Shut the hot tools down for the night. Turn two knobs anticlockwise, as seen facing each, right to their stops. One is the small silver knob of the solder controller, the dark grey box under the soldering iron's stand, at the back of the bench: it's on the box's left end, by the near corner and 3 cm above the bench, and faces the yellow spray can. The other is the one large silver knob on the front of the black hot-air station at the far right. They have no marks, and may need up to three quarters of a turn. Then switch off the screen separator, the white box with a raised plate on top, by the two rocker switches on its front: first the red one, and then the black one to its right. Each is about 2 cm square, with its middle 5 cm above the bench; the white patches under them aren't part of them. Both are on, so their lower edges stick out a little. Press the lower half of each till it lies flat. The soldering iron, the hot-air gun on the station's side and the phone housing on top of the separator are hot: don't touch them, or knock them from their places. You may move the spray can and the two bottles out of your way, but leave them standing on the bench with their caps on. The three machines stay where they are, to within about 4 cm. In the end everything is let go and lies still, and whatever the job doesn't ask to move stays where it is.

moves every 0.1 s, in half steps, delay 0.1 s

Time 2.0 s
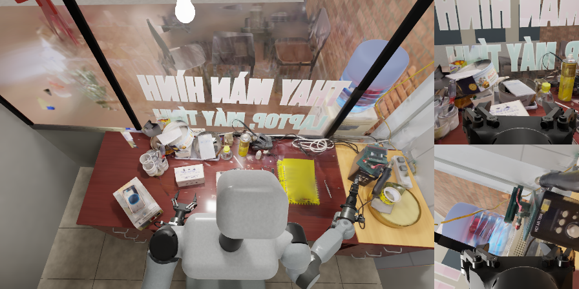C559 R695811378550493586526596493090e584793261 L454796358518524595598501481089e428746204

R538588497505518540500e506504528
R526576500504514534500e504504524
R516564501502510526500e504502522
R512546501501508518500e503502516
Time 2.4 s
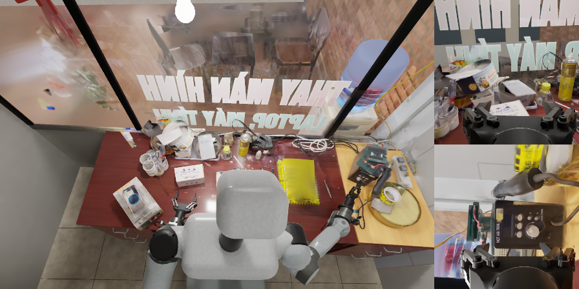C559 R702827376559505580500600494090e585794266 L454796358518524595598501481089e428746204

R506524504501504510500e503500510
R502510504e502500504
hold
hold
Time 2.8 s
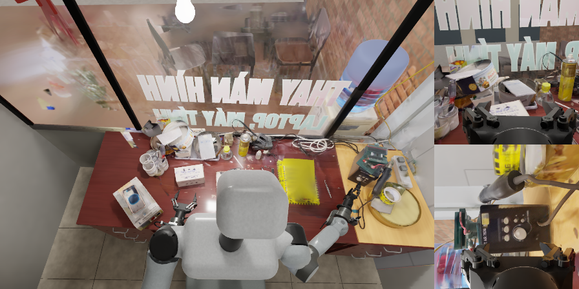C559 R703830376561507579496600494090e586794267 L454796358518524595598501481089e428746204

hold
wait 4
R515512515500500502460
R526522526502500502460
R530518530502500500462
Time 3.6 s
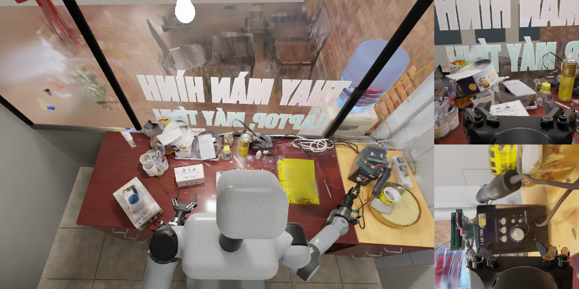C559 R705833379560507579495600495060e588793270 L454796358518524595598501481089e428746204

R519512519500500500481
R515502517500500500492
R515500519
R513498519
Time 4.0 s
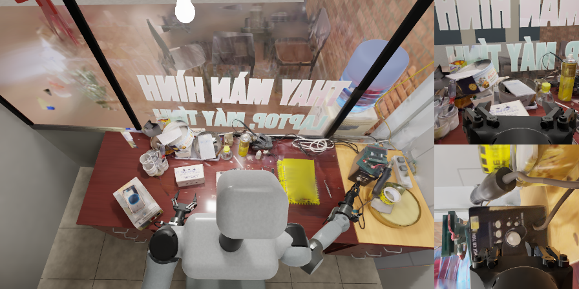C559 R708835383560507579494600495041e592792276 L454796358518524595598501481089e428746204

R511498513
R509500511
R507500510
R507498510
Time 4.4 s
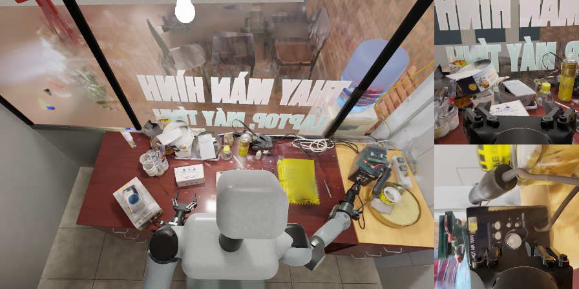C559 R710835385560507579495600495041e595791279 L454796358518524595598501481089e428746204

R507498510
R504498506
R504498506
R504500506
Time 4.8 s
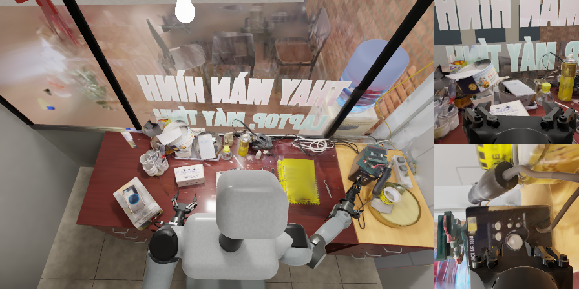C559 R711835386561507579495600495041e596790280 L454796358518524595598501481089e428746204

R502498506
R502498504
hold
hold
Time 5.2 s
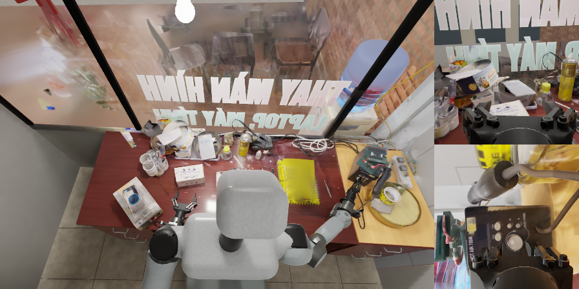C559 R712835387561507579494600495041e596790281 L454796358518524595598501481089e428746204

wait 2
R498498498
R496496496
R496498496500500500460
R498502496500500500460
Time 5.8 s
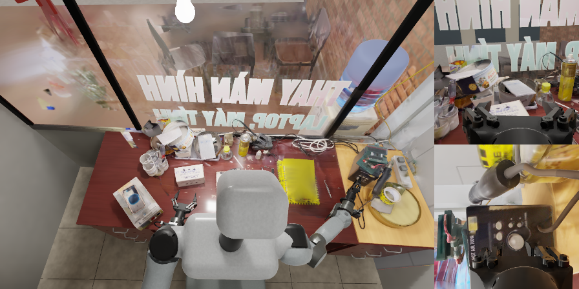C559 R711835387560508580495600494029e596790281 L454796358518524595598501481089e428746204

R502498496500500500472
R502496496500500500474
R502496496500500500474
R502496496502500500474
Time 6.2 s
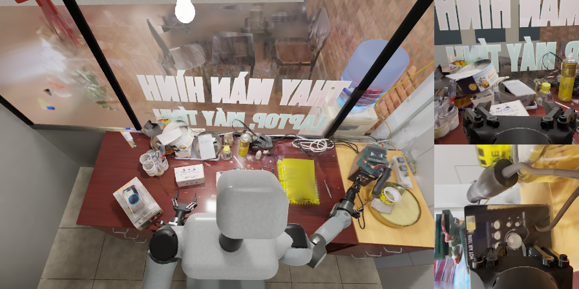C559 R711835387560508580494600494027e596790280 L454796358518524595598501481089e428746204

R502498496495500492490
R502498498491500485490
R502496498478498469490
R504496498467496456490
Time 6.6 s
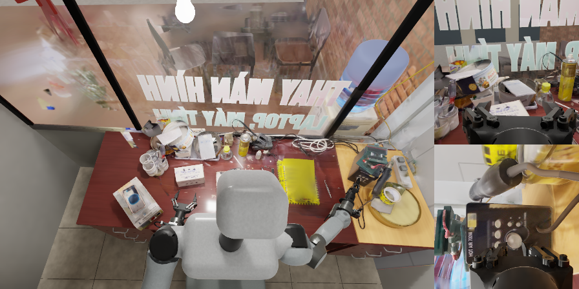C559 R711835387561508579506599486028e597790279 L454796358518524595598501481089e428746204

R502496498456494443490
R502494498449494433490
R502494498449492429490
R502492500449492427490
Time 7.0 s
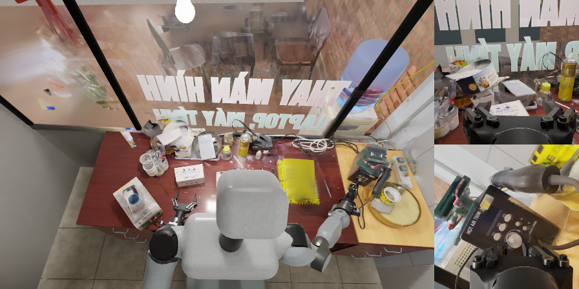C559 R711836387561508579549575455028e602787275 L454796358518524595598501481089e428746204

R502490502447492428490
R502490504447492430490
R500488504449492429490
R500488504449492427490
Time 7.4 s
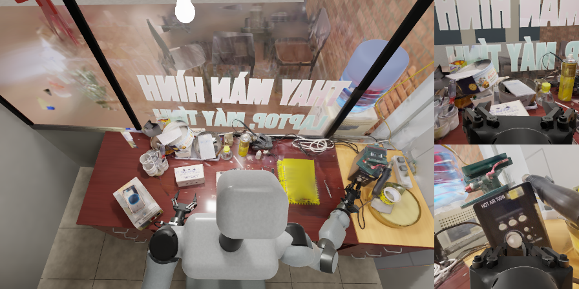C559 R711837386562508578576519438028e608783272 L454796358518524595598501481089e428746204

R498486506447492428490
R499486508447490428490
R497486508449490429490
R500500500500500500490
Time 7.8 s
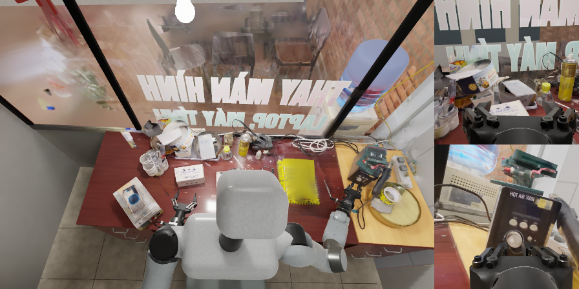C559 R712837385562507578572454448027e614779270 L454796358518524595598501481089e428746204

R500500500500500500490
R500498496489500481490
R500498496493500490490
hold
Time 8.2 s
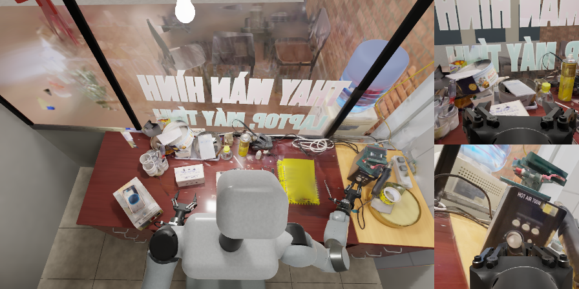C559 R712836386562507578572454448027e615777270 L454796358518524595598501481089e428746204

hold
hold
hold
R500498498502500500514
R500498498502500500510
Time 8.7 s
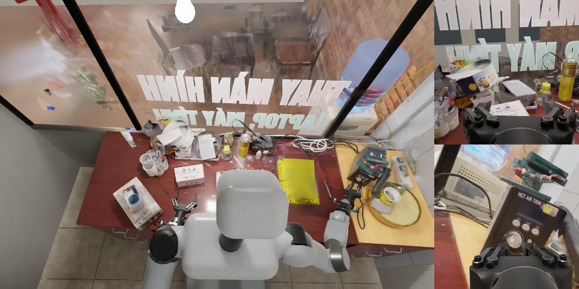C559 R711836386562507578572454448028e615777270 L454796358518524595598501481089e428746204

R500500498500500500508
R502504498
hold
hold
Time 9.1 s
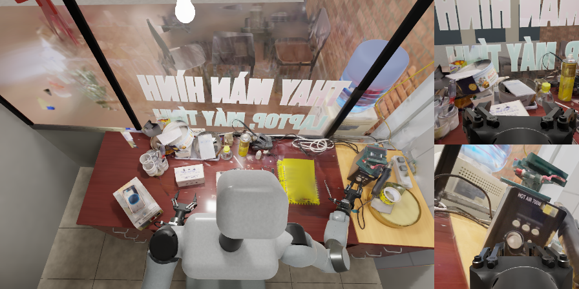C559 R711836385562507578572454448036e615777270 L454796358518524595598501481089e428746204

hold
R500496504502498500500
R501492508
R502494506
R500496506
R498498504
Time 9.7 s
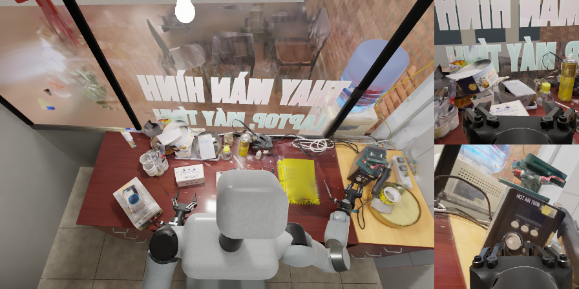C559 R712836386561507579572454448036e616777271 L454796358518524595598501481089e428746204

R498498504
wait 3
R500500504
R500500504500498500464
R500500502500498500464
R502500498500500500474
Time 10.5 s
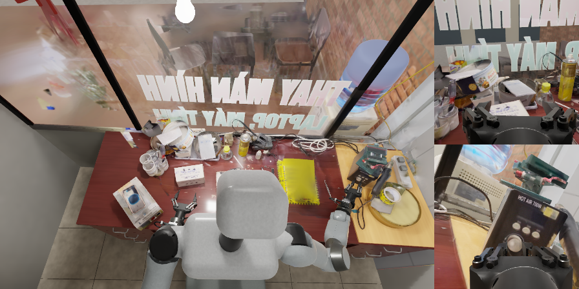C559 R712835387561507579572454448027e616777271 L454796358518524595598501481089e428746204

R502500498500500500474
R502500498500500500474
R502500500495500492490
R502500500489498485490
R502500500478498471490
R500500500500500500490
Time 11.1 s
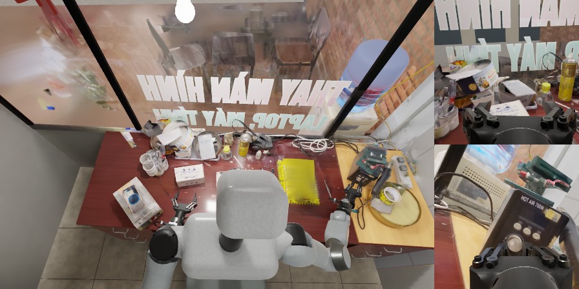C559 R712835387561506579567442453028e616776271 L454796358518524595598501481089e428746204

R500500500500500500490
R500500498493500490490
hold
hold
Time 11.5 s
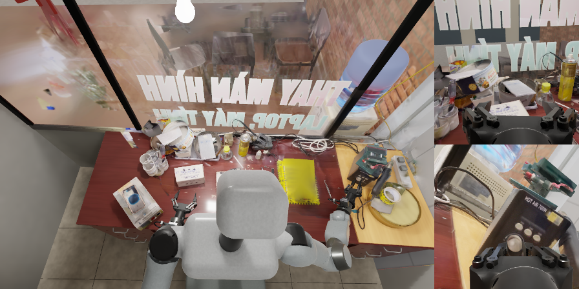C559 R712835387561506579567442454027e617776271 L454796358518524595598501481089e428746204

hold
R500500500491500489490
R500500500485498479490
R500500500489498487490
hold
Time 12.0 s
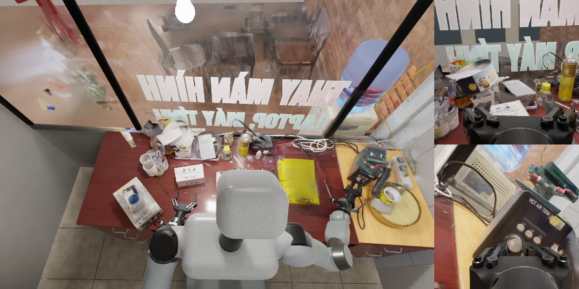C559 R711835387561506579562433458028e618775272 L454796358518524595598501481089e428746204

hold
hold
hold
R502500500500500498514
R502500500500500500513
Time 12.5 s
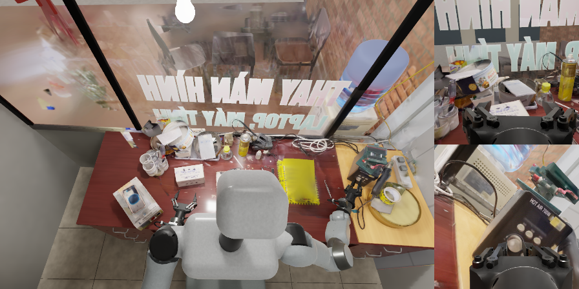C559 R712835387560506579561432459028e618775271 L454796358518524595598501481089e428746204

R500502500500500500511
R496500502
hold
hold
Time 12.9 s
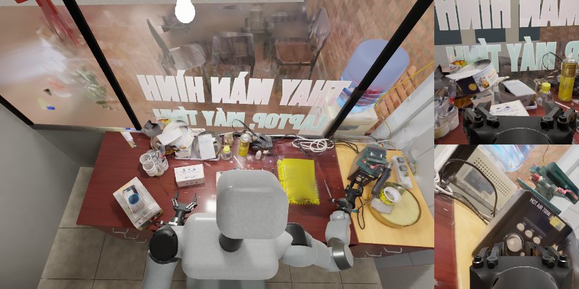C559 R712835387560506579561432459039e618774270 L454796358518524595598501481089e428746204

hold
R491500489
R485500479
R471464460498500502500
R462424447496500504500
R444400450485496493481
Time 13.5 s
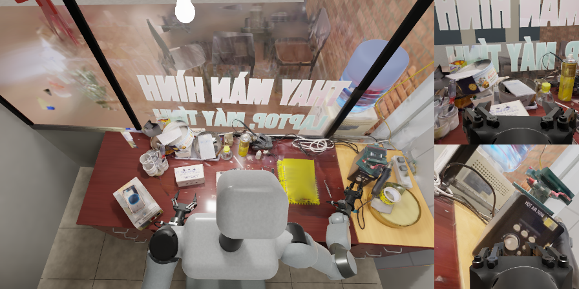C559 R707828380561508578562433458039e620769259 L454796358518524595598501481089e428746204

R433400457473494484481e528402386
R418404474471490482487e524402408
R417402484471492482500
R413406494471490482500
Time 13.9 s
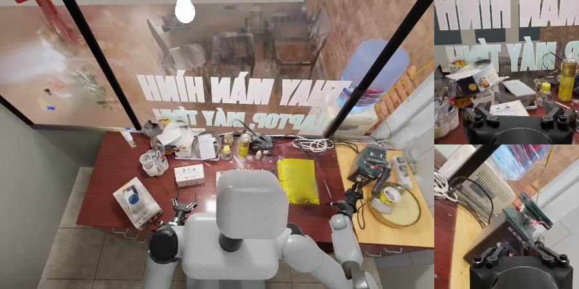C559 R694810373561518577554419475021e625751239 L454796358518524595598501481089e428746204

R410402504473488482500
R412408504471490484500
R410406506473488484500
R410404508473486484500
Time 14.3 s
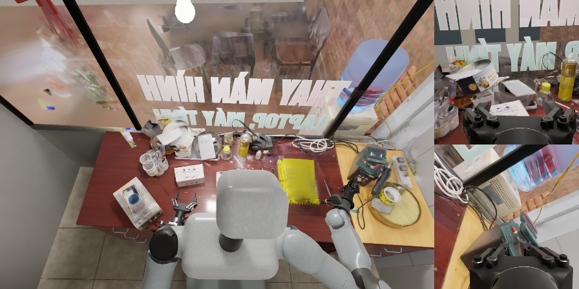C559 R677791373559526576544410496021e628735232 L454796358518524595598501481089e428746204

R414408506473488484500
R412404508473486484500
R412404506473486484500
R446438506485490489500
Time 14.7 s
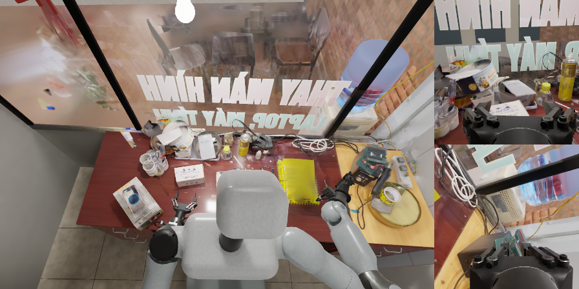C559 R662772373557534575534408516021e631719232 L454796358518524595598501481089e428746204

R474488506491496493500e520422533
R488516501492498497500e505492508
R492510501e493528482
Re488540473
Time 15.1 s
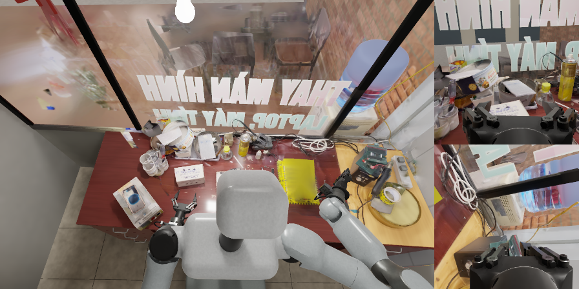C559 R659770373557535574531407520021e635702238 L454796358518524595598501481089e428746204

Re486546469
Re486546469
Re486546467
Re486546467
Re486546467
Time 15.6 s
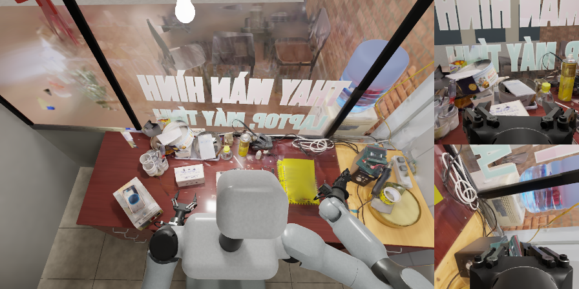C559 R659770374557536574531407521021e635701239 L454796358518524595598501481089e428746204

Re486546467
R504498500e498500496
R514496497502500498500e495506488
R528490492504502496500e490514479
R543492481506504494500e484522467
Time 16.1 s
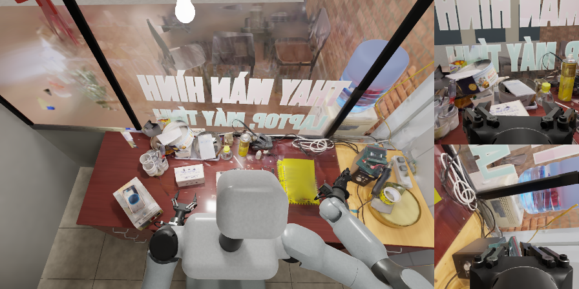C559 R660769373557534575529406520021e634703237 L454796358518524595598501481089e428746204

R550494476506504494500e479532459
R560502468506506494500e473544452
R562508464505506492500e468558448
R557526460504506494500e462572449
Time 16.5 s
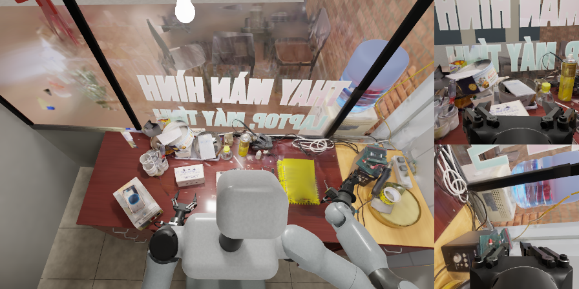C559 R670769369560527576523404516021e630711229 L454796358518524595598501481089e428746204

R549544460504506496500e456586451
R536564463502504498500e451600457
R516590471498500502500e445612466
R493610482496498504500e440622478
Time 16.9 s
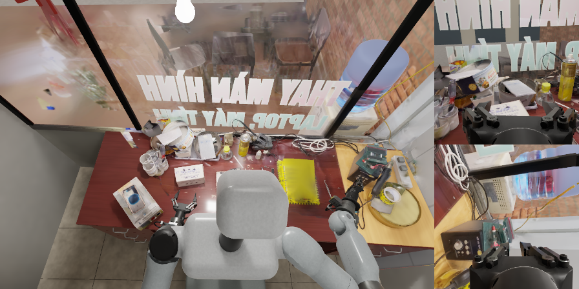C559 R675781363560525576519403517021e621730222 L454796358518524595598501481089e428746204

R466628500496496506500e435632494
R432642527495490510500e433638511
R399650553493484513500e430640529
R367644579493480513500e427638547
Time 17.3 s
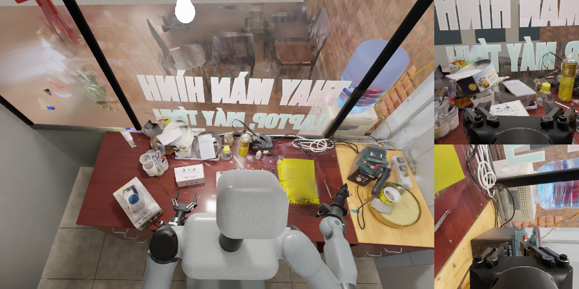C559 R663807368552531579520405524021e608754223 L454796358518524595598501481089e428746204

R335634604495476512500e424632563
R306612624497470510500e425622579
R285590637497464508500e426610589
R272564644498462506500e427598599
